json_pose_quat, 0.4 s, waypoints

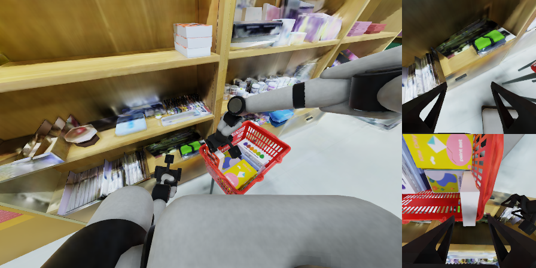R 428 -11 -331, 10 13 -99, -59 80 4, 68. L 400 247 -494, 75 13 -64, 0 -98 -20, 89. Base. Camera 66 60 138, 70 1 -72, 1 -100 0
{"right": {"position": [0.428, -0.011, -0.331], "rotation": [0.070, -0.310, 0.947, 0.045], "gripper": 0.068}, "left": {"position": [0.400, 0.247, -0.494], "rotation": [0.090, -0.906, 0.042, -0.412], "gripper": 0.089}, "base": [0.000, 0.000, 0.000]}

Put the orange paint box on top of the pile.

{"right": {"position": [0.434, -0.013, -0.331], "rotation": [0.073, -0.302, 0.950, 0.040]}, "left": {"position": [0.400, 0.247, -0.495], "rotation": [0.089, -0.906, 0.042, -0.412]}}
